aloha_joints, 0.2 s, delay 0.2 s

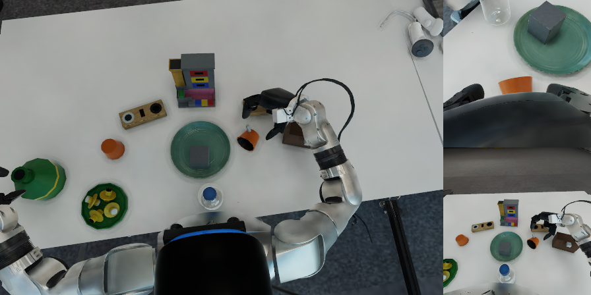R joints -29 -54 24 5 -1 -2 43, 298 -132 102, -43 52 -73, 79 62 -2, 71, tips -28 41 122, -28 125 123, -53 48 55. L joints 16 70 36 9 22 33 -45, 197 459 152, 26 -36 -89, 73 68 -6, 58, tips 29 47 122, 32 121 119, 58 47 55. Camera 61 -17 725, 29 -3 -96, -10 -100 0
[0.274, 1.228, 0.625, 0.165, 0.377, 0.572, -0.784, 0.61, 0.029, 0.047, 0.122, 0.032, 0.121, 0.119, 0.058, 0.047, 0.055, -0.509, -0.936, 0.412, 0.096, -0.022, -0.041, 0.757, 0.74, -0.028, 0.041, 0.122, -0.028, 0.125, 0.123, -0.053, 0.048, 0.055]

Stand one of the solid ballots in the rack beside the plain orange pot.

[0.466, 1.138, 0.780, 0.141, 0.200, -0.142, -0.901, 0.45, 0.028, 0.053, 0.122, 0.032, 0.118, 0.119, 0.058, 0.047, 0.055, -0.609, -1.066, 0.352, -0.181, -0.109, 0.590, 0.733, 0.81, -0.028, 0.041, 0.122, -0.028, 0.124, 0.124, -0.053, 0.048, 0.055]
